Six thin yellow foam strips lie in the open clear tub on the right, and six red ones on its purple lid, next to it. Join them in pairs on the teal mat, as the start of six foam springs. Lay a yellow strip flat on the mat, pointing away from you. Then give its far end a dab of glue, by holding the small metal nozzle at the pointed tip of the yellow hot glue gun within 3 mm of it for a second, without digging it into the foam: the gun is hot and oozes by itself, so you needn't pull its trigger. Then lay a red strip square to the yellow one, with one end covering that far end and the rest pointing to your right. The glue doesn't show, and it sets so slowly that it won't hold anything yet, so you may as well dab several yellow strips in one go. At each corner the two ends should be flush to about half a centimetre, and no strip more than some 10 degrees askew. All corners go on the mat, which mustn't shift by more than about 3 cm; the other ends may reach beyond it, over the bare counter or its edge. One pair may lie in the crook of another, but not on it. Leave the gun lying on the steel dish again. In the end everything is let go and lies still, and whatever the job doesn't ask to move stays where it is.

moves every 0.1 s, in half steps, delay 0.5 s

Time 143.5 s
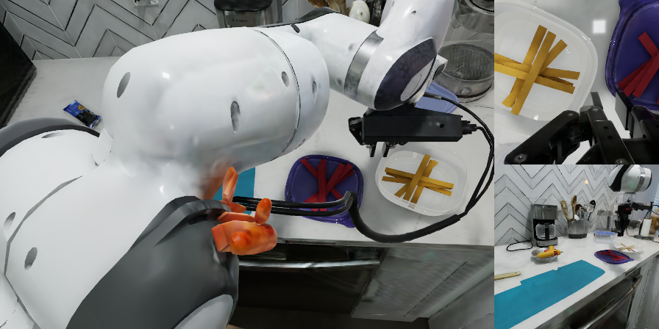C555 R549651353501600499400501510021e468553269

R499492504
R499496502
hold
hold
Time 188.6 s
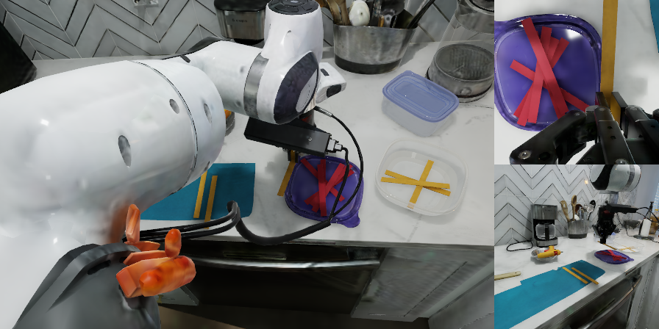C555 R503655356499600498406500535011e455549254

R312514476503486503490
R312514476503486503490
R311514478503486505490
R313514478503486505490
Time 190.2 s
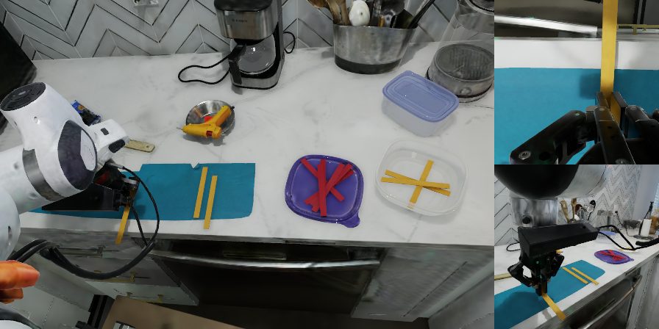C555 R410667341504600503400503506011e444551236

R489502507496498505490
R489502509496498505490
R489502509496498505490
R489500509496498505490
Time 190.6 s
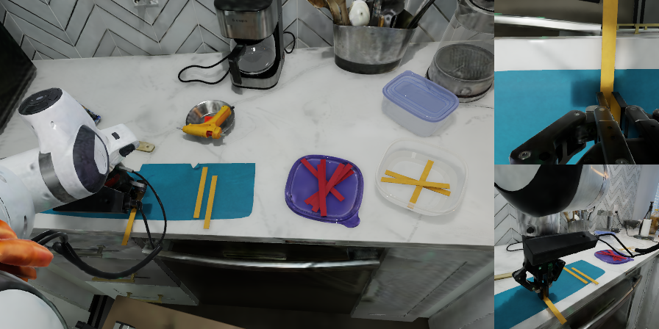C555 R412672342502600501400502508011e444550241

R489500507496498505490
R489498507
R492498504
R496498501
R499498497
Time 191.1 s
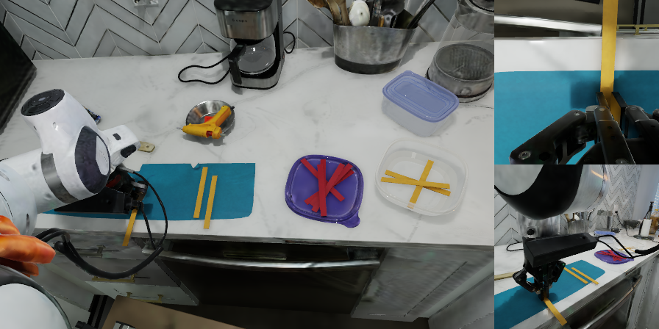C555 R412673342502600501400502508011e444550241

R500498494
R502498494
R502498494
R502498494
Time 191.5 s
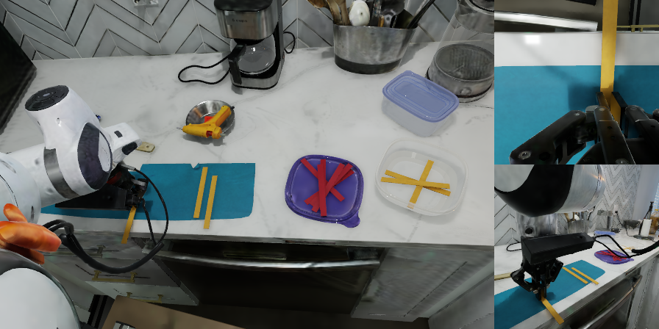C555 R411673343500600500400500507011e444550244

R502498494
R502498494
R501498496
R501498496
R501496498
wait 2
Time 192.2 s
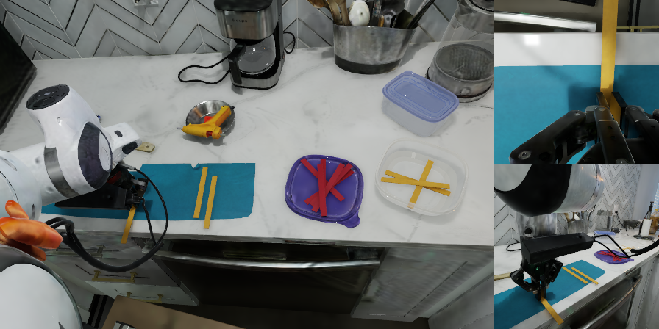C555 R411673343500600499400500507011e444550244

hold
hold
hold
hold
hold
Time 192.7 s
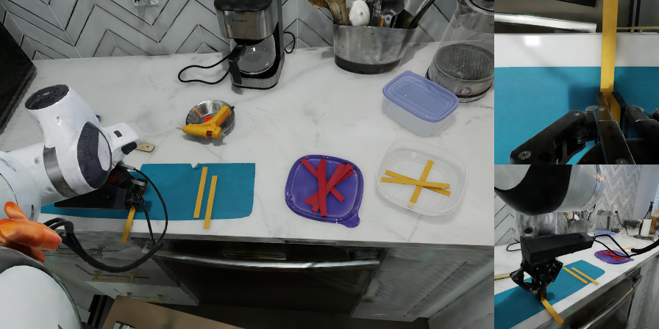C555 R411673343500600499400500507011e444550244

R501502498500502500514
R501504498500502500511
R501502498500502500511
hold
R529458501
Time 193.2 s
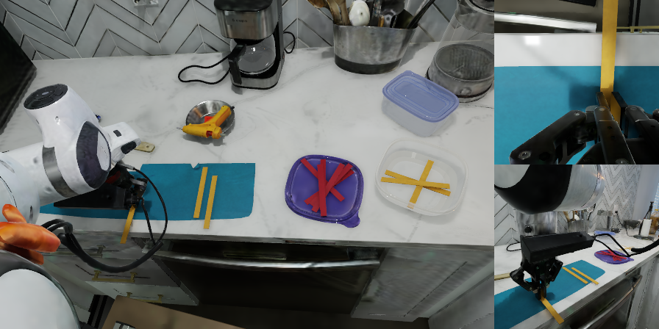C555 R411672343500600499400500507011e444550243

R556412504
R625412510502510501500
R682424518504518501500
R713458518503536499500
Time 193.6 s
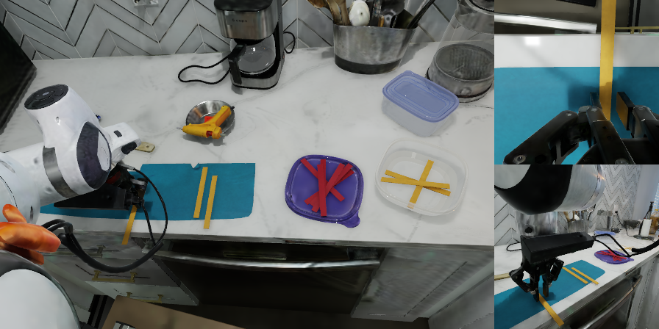C555 R411672343500600499400500507023e444550243

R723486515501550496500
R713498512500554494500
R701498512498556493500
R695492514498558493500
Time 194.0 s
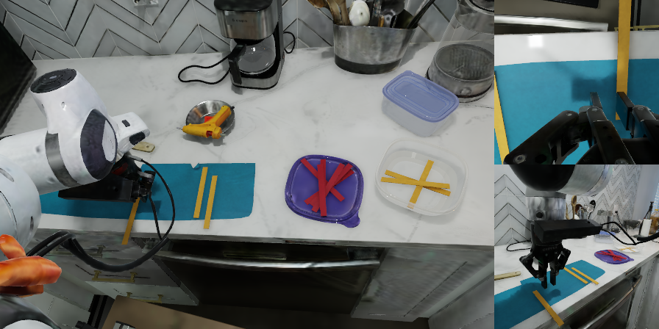C555 R420664343499600499401499511022e445551238

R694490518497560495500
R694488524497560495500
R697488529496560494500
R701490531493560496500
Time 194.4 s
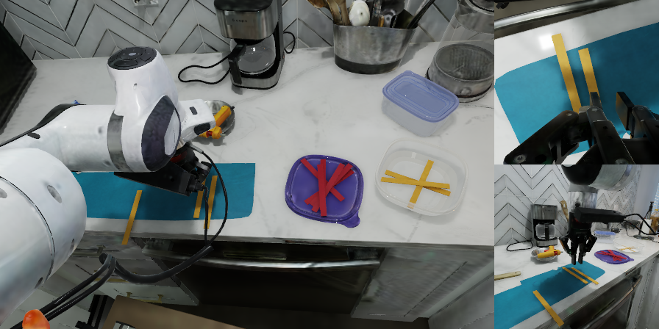C555 R452660345497600501406497535022e446551233

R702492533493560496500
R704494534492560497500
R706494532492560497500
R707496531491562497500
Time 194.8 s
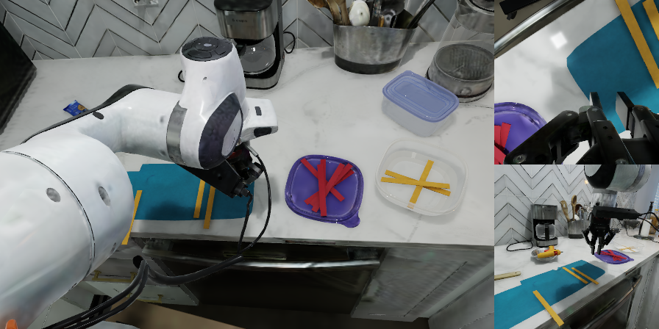C555 R476658345497600502418497558022e445551236

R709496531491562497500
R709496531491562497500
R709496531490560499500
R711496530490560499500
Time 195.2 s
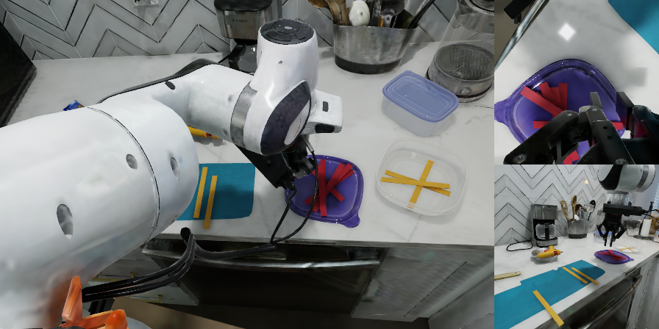C555 R507655348498600504442496582022e451549247

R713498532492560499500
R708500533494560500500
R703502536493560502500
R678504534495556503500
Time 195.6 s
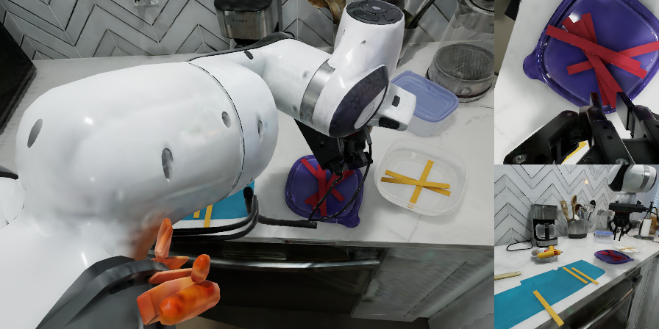C555 R534653350499600504470496595022e461550260

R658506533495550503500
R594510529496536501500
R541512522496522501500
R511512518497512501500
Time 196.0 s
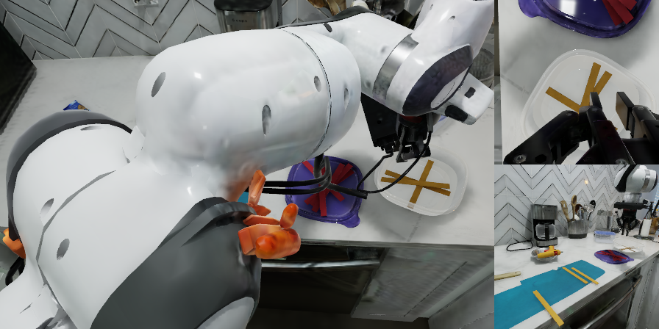C555 R559650351501600502495498600022e472554271

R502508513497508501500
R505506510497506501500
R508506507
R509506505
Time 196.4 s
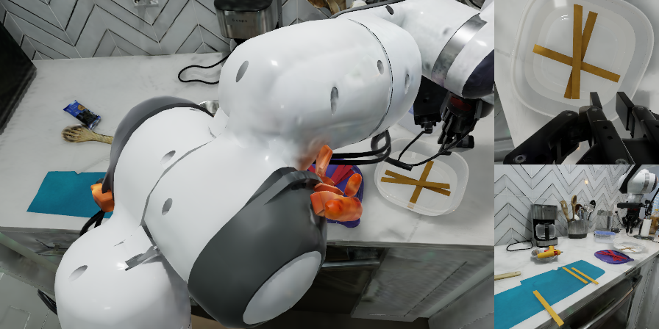C555 R581650353500600501521499598022e484562282

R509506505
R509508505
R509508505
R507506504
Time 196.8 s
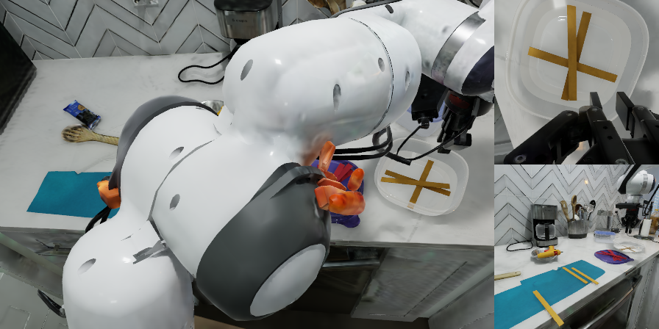C555 R581650354500600500524500597022e485563283

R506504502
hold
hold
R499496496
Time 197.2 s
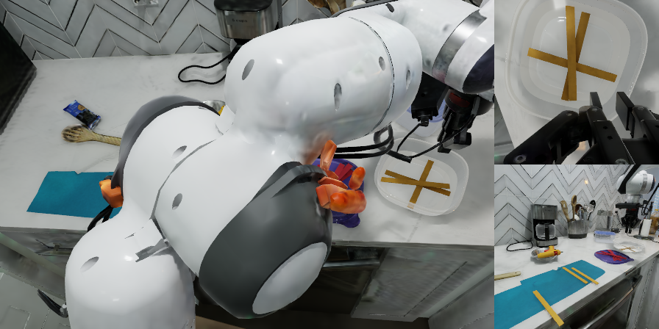C555 R581650355500600500525500597022e486564283

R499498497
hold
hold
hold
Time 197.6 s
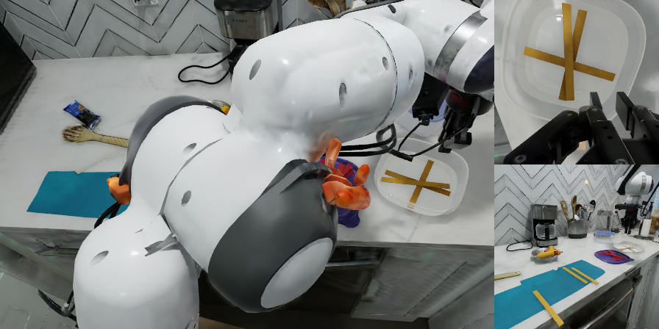C555 R582651355500600499526501597022e487565284

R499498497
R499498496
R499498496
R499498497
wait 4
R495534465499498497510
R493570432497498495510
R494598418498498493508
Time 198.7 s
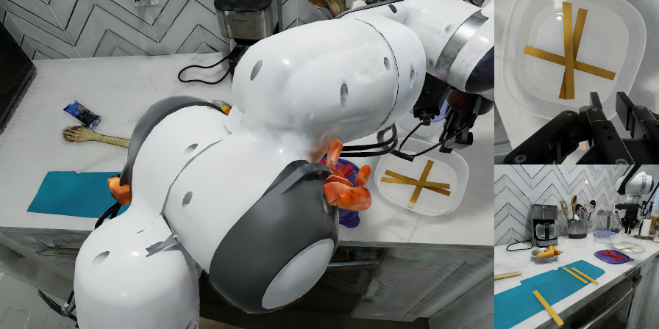C555 R582651355500600499525501597022e487565284

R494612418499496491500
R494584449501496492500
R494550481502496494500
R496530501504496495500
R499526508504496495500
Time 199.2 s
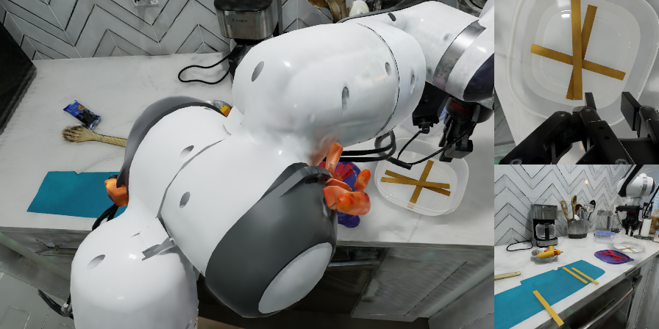C555 R582655351500600497526502597032e487564283

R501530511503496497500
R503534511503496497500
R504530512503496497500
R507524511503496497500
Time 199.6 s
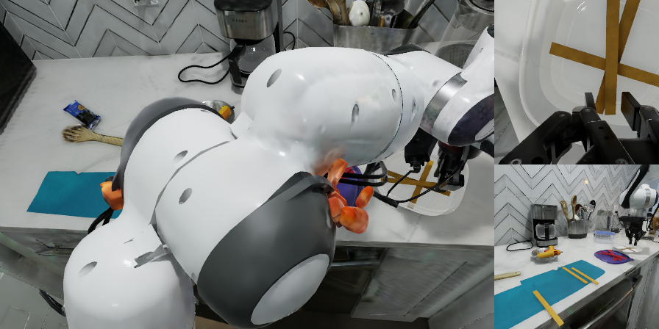C555 R581668343502600496526504596032e486563282

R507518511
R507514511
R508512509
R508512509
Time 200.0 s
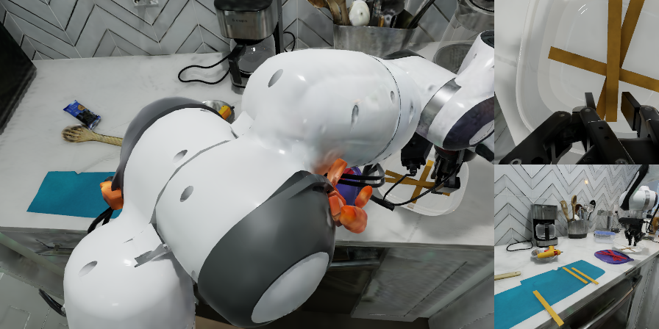C555 R580670343502600496526503597032e486563282

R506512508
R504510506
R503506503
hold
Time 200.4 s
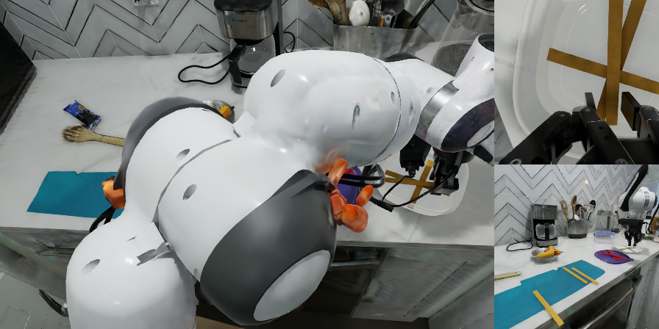C555 R580671344502600496525503597032e486563282

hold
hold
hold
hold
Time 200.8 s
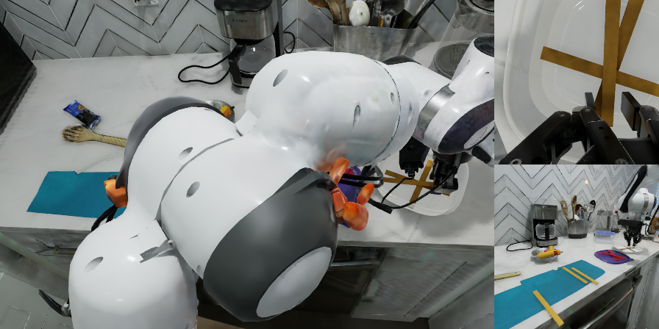C555 R581673345504600497524502597032e487564283

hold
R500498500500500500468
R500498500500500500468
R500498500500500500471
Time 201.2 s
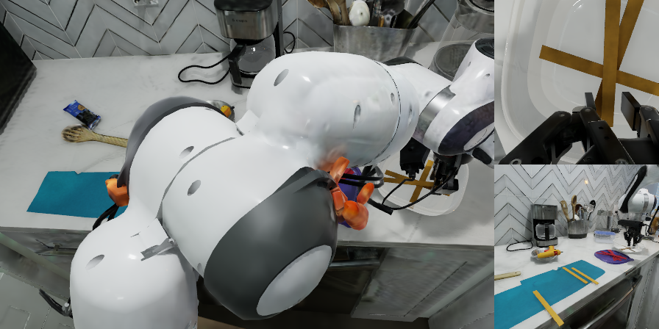C555 R581673345504600497524502597032e487564283

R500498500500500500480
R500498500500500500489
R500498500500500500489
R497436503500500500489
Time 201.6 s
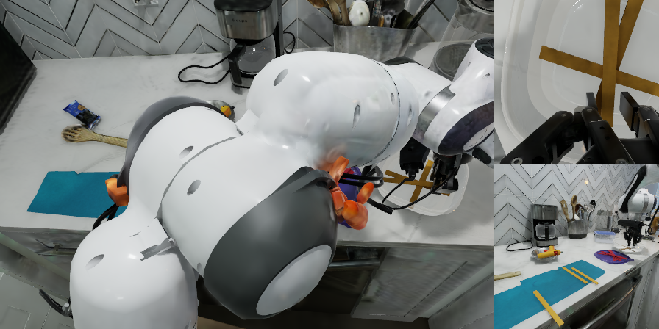C555 R581673345504600497524502597025e487564283

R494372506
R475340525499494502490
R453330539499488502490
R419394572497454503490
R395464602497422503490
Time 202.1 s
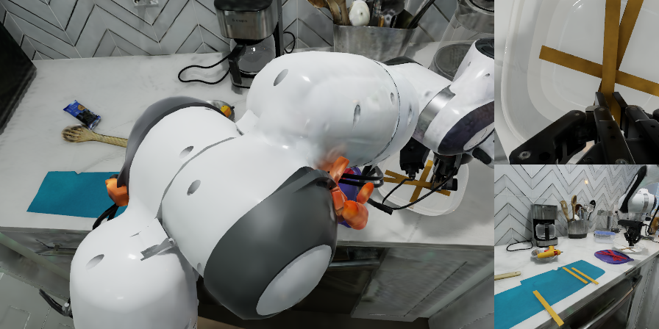C555 R581673345504600497524502597011e486564283

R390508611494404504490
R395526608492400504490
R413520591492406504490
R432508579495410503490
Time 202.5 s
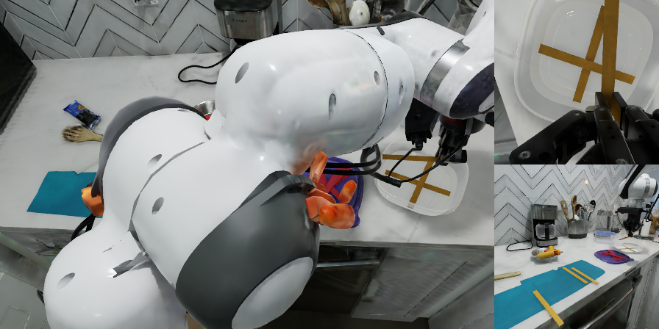C555 R579652351504600500519499598011e482561280

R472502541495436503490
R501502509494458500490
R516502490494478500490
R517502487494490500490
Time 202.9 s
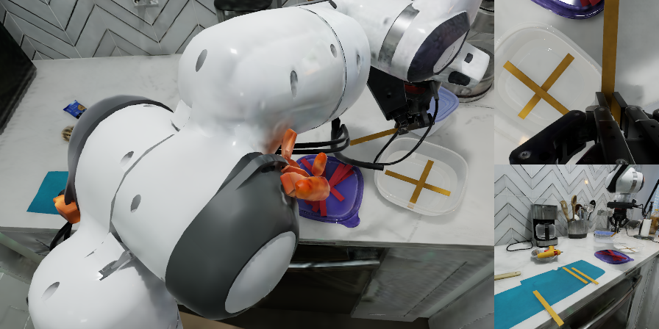C555 R561650368502600502474498597011e478560282

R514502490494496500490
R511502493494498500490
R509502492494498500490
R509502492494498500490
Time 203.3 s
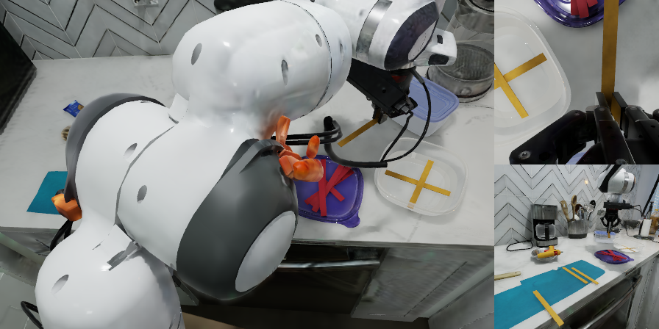C555 R554650376500600503445498583011e478561284

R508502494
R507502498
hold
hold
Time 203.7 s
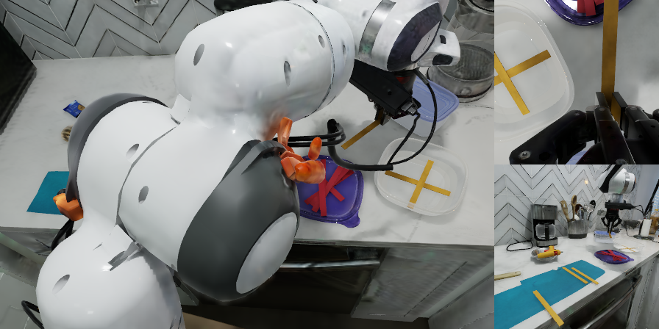C555 R555651375500600502442498582011e478561284

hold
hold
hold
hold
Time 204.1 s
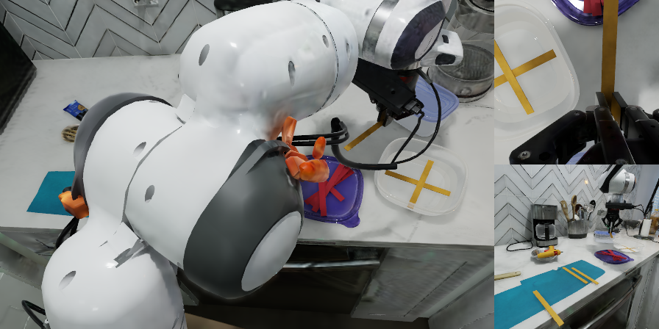C555 R556651374500600500442500581011e479561285

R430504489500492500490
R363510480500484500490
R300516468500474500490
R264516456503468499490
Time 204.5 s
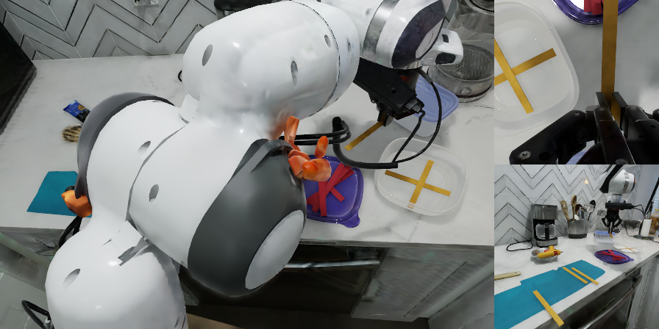C555 R557651374500600500441500581011e479562285

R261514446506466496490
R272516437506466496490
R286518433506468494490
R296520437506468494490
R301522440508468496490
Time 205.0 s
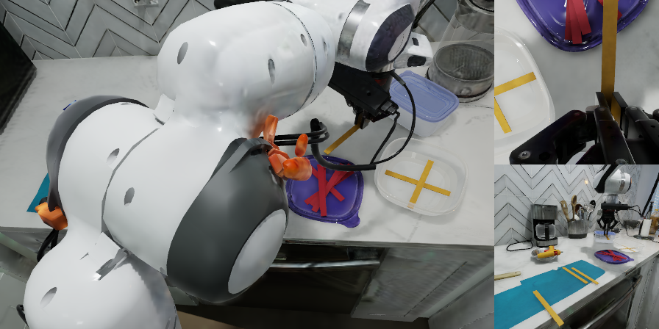C555 R540653375498600498434500575011e474558281

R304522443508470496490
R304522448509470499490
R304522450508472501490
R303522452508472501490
